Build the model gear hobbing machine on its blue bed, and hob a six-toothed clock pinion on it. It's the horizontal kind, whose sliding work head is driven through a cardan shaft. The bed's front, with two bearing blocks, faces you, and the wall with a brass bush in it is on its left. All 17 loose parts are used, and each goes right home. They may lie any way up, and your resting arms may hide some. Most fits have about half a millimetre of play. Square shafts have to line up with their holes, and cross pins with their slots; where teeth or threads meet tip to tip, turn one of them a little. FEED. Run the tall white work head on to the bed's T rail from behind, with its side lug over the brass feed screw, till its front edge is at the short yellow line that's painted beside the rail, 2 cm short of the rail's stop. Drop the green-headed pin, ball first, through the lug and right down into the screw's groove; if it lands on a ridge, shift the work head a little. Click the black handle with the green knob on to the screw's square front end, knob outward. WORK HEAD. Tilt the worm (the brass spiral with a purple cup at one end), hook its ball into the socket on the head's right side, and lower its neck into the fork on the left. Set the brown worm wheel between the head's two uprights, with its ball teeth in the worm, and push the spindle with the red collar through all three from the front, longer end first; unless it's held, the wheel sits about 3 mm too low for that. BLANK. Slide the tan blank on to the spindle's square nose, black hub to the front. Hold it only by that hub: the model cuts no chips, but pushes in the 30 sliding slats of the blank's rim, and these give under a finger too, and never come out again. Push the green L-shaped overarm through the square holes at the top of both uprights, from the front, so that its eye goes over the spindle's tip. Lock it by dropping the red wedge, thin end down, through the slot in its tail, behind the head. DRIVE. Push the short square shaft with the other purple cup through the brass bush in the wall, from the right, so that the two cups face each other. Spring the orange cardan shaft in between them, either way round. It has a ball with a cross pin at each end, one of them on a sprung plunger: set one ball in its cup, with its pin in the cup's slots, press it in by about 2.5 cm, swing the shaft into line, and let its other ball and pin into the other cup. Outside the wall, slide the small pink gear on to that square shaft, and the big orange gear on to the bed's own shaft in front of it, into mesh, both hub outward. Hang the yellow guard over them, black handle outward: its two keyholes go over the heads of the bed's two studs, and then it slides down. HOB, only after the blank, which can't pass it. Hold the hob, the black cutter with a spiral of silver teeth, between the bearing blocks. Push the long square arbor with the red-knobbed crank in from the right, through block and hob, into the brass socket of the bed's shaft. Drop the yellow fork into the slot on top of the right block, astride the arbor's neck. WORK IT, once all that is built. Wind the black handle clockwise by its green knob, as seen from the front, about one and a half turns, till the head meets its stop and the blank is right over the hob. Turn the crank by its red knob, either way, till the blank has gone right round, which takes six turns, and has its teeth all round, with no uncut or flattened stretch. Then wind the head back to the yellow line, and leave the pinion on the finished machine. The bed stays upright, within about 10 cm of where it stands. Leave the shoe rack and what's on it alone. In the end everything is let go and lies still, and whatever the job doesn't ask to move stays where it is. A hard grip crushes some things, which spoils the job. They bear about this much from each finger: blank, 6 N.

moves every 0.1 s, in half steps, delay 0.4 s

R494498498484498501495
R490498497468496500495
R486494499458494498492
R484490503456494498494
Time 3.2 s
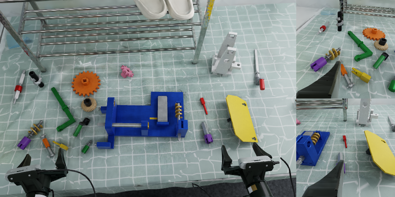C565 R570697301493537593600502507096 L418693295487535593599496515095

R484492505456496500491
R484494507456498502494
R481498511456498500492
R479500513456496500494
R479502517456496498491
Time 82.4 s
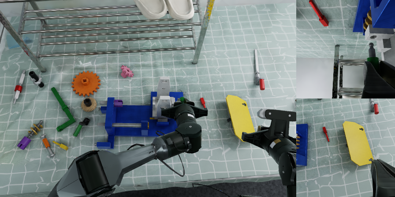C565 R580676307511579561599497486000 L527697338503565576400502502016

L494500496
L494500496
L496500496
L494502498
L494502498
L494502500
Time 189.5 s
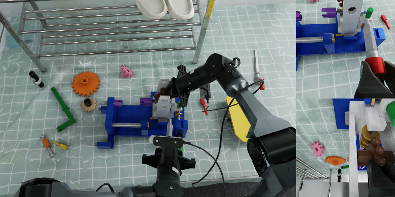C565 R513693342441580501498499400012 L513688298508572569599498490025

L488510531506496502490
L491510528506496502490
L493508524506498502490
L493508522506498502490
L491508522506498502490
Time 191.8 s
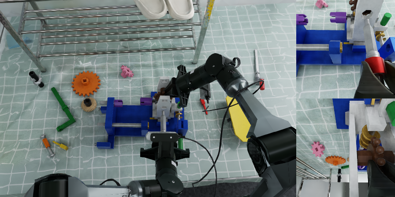C565 R513693342441580501498499400012 L510696307502565576600502496025

L503496512498500502490
L501494514500498504490
L499494516500498506490
L497494512500498506490
L495494512500498508490
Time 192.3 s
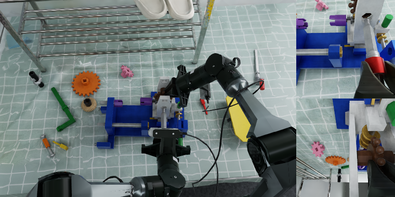C565 R513693342441580501498499400012 L510696310500565576600505496025

L495492514500496508490
L495492514500496506490
L495494514500496506490
L497494514500496506490
L497494514500498508490
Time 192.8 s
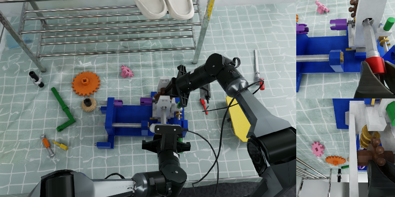C565 R513693342441580501498499400012 L510696313497565576600509496025

L497494516499498510490
L497494516499498510490
L497494516499496510490
L499496514498498508490
L501496514
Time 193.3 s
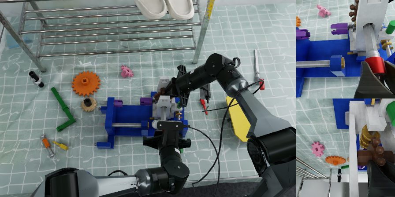C565 R513693342441580501498499400012 L510696315494564576599514496025

L503496512
L503496510498500500490
L503496512
L503496514
L503496516500500500490
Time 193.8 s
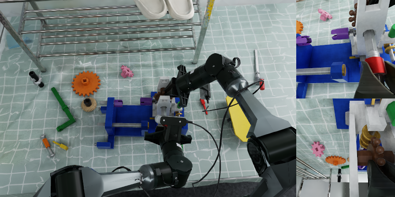C565 R513693342441580501498499400012 L511696319491564576598519496025

L505498510
L506500506498500500490
L506498506
L504498506500500500490
L504498502
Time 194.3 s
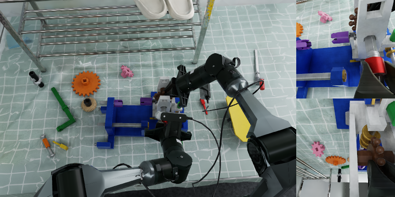C565 R513693342441580501498500400012 L511696321490564576598520496025

L504498500
L504498500
L504498502
L504498502
hold
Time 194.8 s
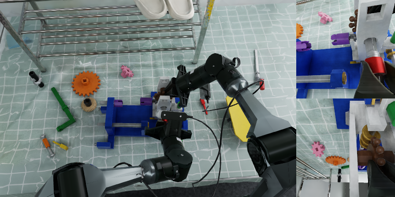C565 R513693342441580501498500400012 L511696322490564576598520496025

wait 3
R502500502500500500514
R504498502502500500507
R502500502
hold
hold
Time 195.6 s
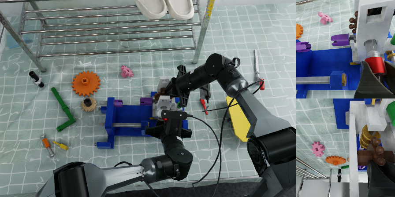C565 R513693342441580501498500400013 L511696323490564576598520497025

hold
R530472494504494496500
R559442487510490495500
R575440488523484489500
R579454488533480484500
R573472484537478478500
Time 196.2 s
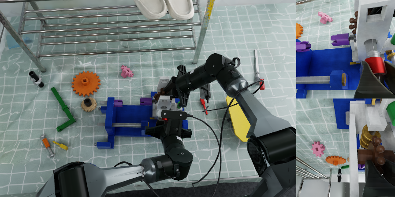C565 R513693343441580501498500400019 L511696323490564576598520497025

R571482478535476476500
R569486476535476476500
R569486478535476476500
R569488480535476474500
R569490480534476472500
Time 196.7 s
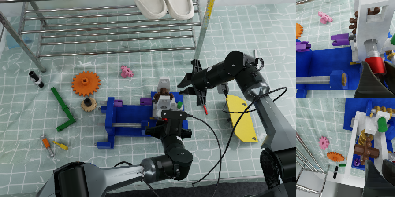C565 R526682341446583509510518402019 L511696323490564576598520497025

R567492478534474472500
R567492476534474470500
R565494475532474470500
R565494475532476468500
R564496473530476468500
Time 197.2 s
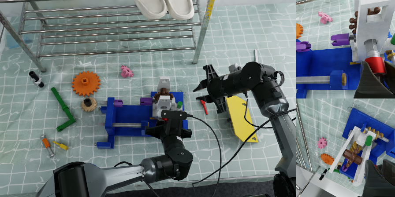C565 R538679335456587520531536412019 L511696323490564576598520497025

R564496471530476466500
R564496471528474463500
R564498471528474463500
R562500471526474463500
R560500471524474461500
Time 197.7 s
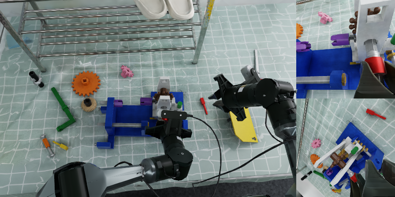C565 R549676330467589532553545429019 L511696323490564576598520497025

R558500471522476461500
R558500471522476459500
R558502469522476459500
R558504469520476459500
R556504469518476459500
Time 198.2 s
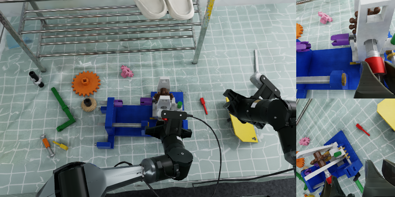C565 R560675323480588542575542448019 L511696323490564576598520497025

R552504469516476457500
R537504480512484469500
R535504482510486470500
R533504482509488472500
R533504482509486472500
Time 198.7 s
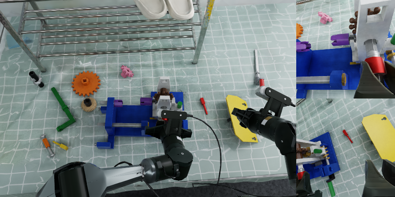C565 R569676316493586551591526468019 L511696323490564576598520497025

R525502489507490480500
R523502491505492482500
R521502491505494482500
R523504491505494482500
R523502491505494480500
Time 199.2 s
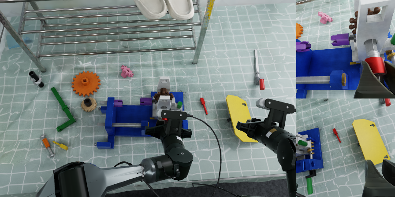C565 R575676311502583556597512479019 L511696323490564576598520497025

R523502491505492480500
R521502491505494482500
R514502495505494488500
R512500499504498492500
R510500503504500494500
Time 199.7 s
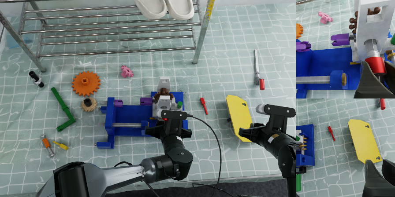C565 R577677309507582558599503484019 L511696323490564576598520497025

R506500502
R506500502
R506498502
R506498502
R504500502
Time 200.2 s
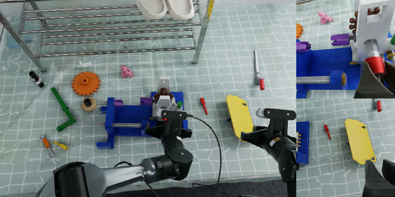C565 R579677308509580559599498488019 L511696323490564576598520497025

hold
hold
hold
hold
hold
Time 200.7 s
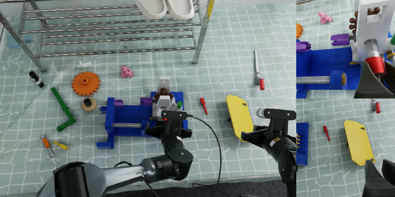C565 R580677308510579560599497487019 L511696323490564576598520497025

L500498504
L499496510502500502490
L499494516
L499494514
L499498512
L501498512502502502490
L501496516
L501496520
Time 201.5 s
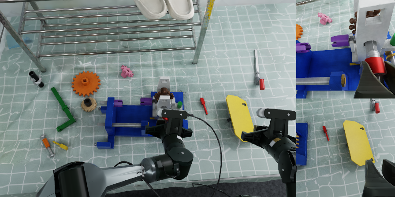C565 R580677308511579560599497487019 L511695324490564576598520496025

L501496522
L501496522
L501498522
L501498522
L503496520
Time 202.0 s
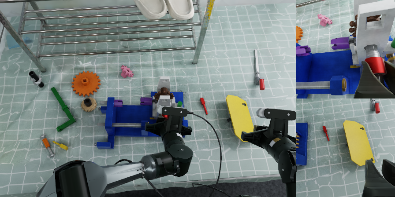C565 R580677308511579560599497487019 L511695326490564576598521496025

L503498518502500502490
L499494520504500502490
L495492520
L495490520506498502490
L495490518
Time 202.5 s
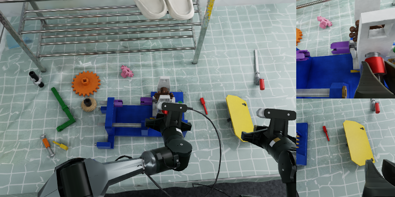C565 R580677308511579560599497487019 L511696329489564576598521496025

L495490514
L498494506504500500490
L498496500502500500490
L500500496
L502502494500500502490
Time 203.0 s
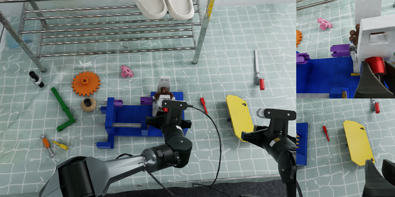C565 R580677308511579560599497487019 L511696331489564576598522496025

L500504492498500502490
L503506486
L502502492
L500500494500500500490
L500500494
L502502494
L500502494
L500502494
L502502494
L500502494
L500500496
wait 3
L500502502500500500518
L498502504500500500518
L498502504500498500514
L496502506
L496502506
L496502506
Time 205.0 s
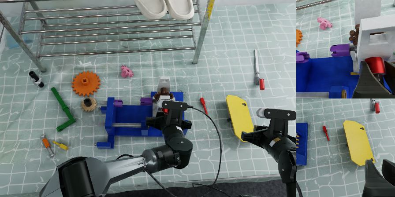C565 R580677308511579560599497487019 L511696330489564576598522496034

L496502508
L496502506
L496500506
L496502506
L496502504
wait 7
L489474473496506500500
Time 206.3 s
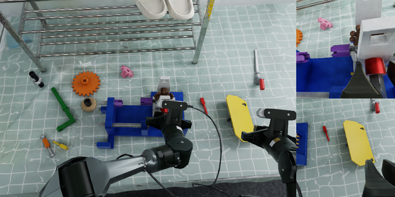C565 R580677308511579560599497487019 L511695330489564576598521497041

L479446447494510502500
L452444459490516503500
L433456484486520505500
L426476506484520507500
L423498514480520507500
L425510512476522505500
L427516508474522505500
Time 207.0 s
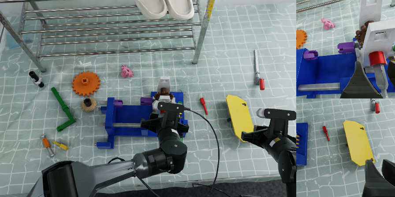C565 R580677308511579560599497487019 L507689325492566575597522492041

L428516506476524501500
L428516504476526497500
L436514503480526493500
L438506507489526489500
L435498511495524484500
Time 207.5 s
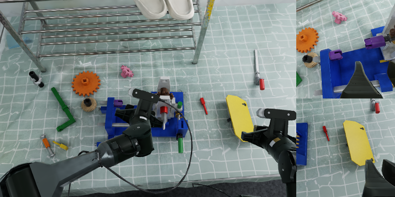C565 R580677308511579560599497487019 L488688329495577564594525478041

L449494511499520484500
L449490519509516486500
L446486529517510489500
L438484537523508489500
L458484528519506491500
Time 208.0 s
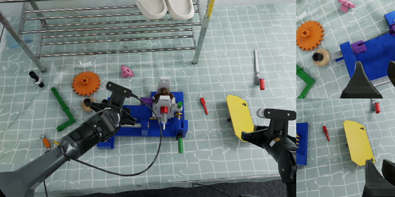C565 R580677308511579560599497487019 L471691331505584554592517464041

L456484528522504497500
L448486531524500499500
L434486539528498501500
L450486531524500503500
L452492530524500503500
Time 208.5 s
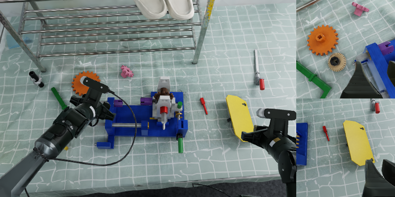C565 R580677308511579560599497487019 L458690337512580559591516461041

L444498531524496503500
L432502536528496503500
L452500528522498503500
L463520524518504499500
L463542522514508497500
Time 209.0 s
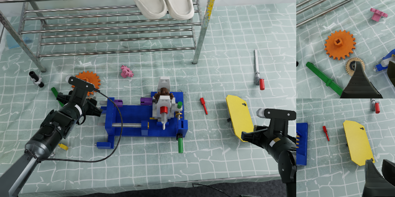C565 R580677308511579560599497487019 L446691342508572569592522466041

L469542518512510495500
L490552499503516486500
L509554486497522482500
L517556479495522480500
L519540483497518484500
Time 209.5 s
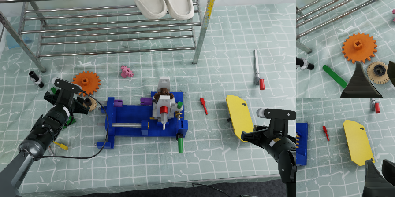C565 R580677308511579560599497487019 L434695348505563577592528471041

L519530481495514486500
L519524481495512486500
L519524477493510486500
L519522479493510486500
L519518481495508488500
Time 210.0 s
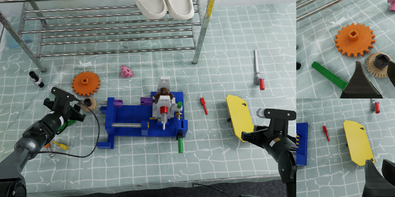C565 R580677308511579560599497487019 L432705346518564575590520462041

L517516483495508490500
L517514483497506490500
L515514485497506490500
L515514485497506490500
L513508489496506492500
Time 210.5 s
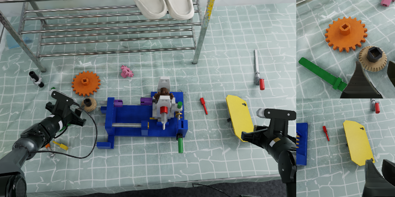C565 R580677308511579560599497487019 L434710342525566571589512456041

L512504493498504494500
L512502495500502494500
L510500497500502494500
L510500497500502494500
L512500497500502494500
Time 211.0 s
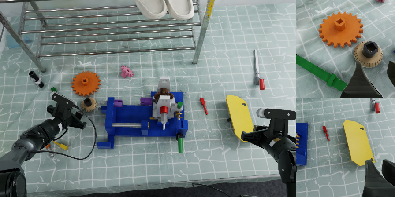C565 R580677308511579560599497487019 L435712340529567568588508454041

L508500496
L506502496
hold
hold
hold
